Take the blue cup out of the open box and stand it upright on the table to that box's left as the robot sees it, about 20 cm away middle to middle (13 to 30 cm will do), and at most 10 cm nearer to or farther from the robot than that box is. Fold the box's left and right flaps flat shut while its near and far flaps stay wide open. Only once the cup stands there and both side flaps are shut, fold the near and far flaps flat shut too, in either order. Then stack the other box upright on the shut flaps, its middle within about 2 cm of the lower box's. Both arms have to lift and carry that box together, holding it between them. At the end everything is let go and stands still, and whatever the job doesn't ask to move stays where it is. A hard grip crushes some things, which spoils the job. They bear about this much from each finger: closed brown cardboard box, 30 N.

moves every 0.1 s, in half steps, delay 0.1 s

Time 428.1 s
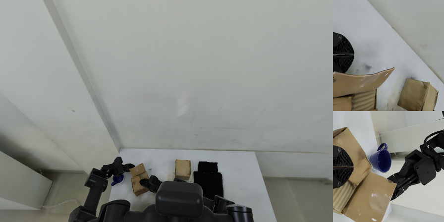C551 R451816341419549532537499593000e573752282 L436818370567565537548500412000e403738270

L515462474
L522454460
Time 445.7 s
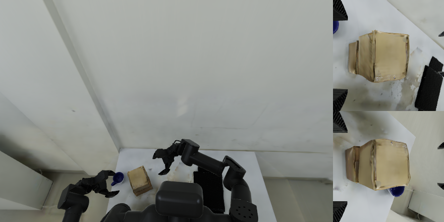C551 R478784354440577479462496592107e585724318 L421784331559576527538504408105e396719230

hold
hold
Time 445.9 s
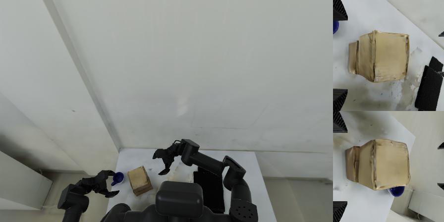C551 R478784354440577479462496592107e585724318 L421784331559576527538504408105e396719230

hold
hold
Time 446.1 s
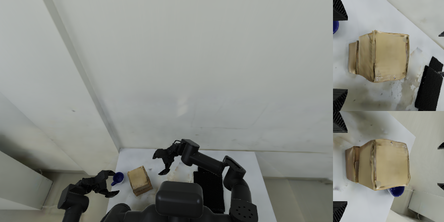C551 R478784354440577479462496592107e585724318 L421784331559576527538504408105e396719230

hold
hold
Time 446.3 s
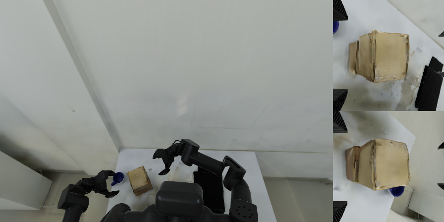C551 R478784354440577479462496592107e585724318 L421784331559576527538504408105e396719230

done
